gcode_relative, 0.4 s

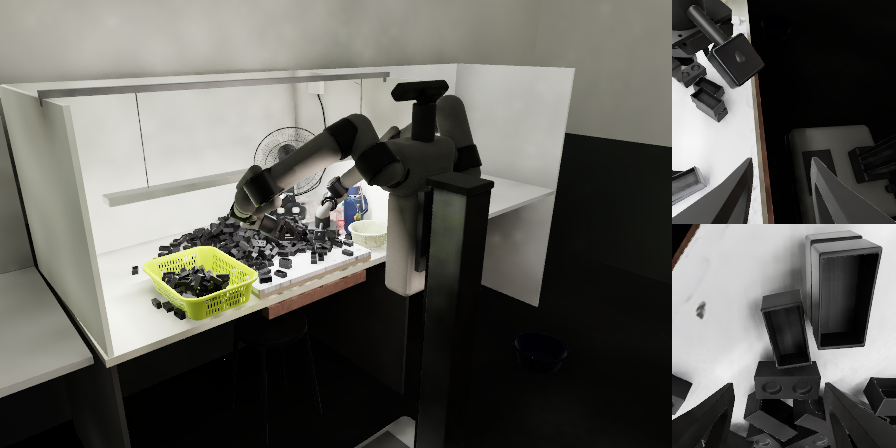R 503 -83 31, 7 -8 -99, 71 70 0, 57. L 412 112 151, -21 -81 -55, -97 14 18, 36. Camera -848 990 753, 72 -60 -34, -64 -77 0

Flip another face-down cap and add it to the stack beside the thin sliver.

T1 G91 G1 X0.3 Y-5.3 Z-10.3 A0.1 B-0.1 C0.1 S58.5
